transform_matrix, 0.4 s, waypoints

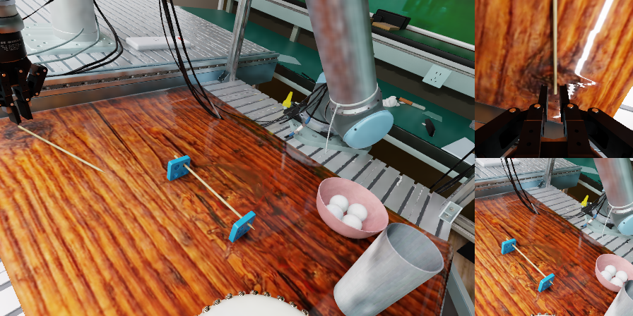R 679 -328 37, 0 1 -100, 95 32 0, 16. Camera 753 242 364, -66 -45 -60, -67 71 21
matrix: -0.323 0.947 -0.002 0.679 0.947 0.323 0.007 -0.328 0.007 0.001 -1.000 0.037; gripper: 0.016

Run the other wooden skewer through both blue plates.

matrix: -0.330 0.944 -0.002 0.683 0.944 0.330 0.006 -0.331 0.006 0.000 -1.000 0.028
